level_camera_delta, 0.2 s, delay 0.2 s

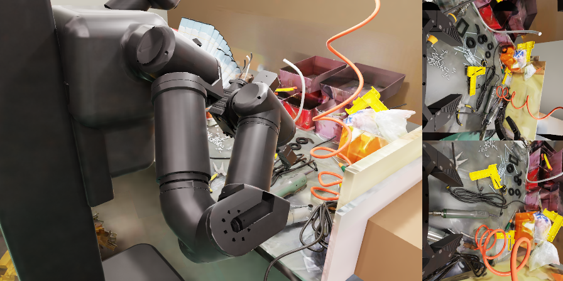R 157 476 789, 42 81 41, 71 -1 -70, 108. L 21 448 1107, 73 59 -36, -40 -6 -92, 108. Camera 602, 0 47 88, 100 0 0

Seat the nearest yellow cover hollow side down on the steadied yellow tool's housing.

L503505489501503501500
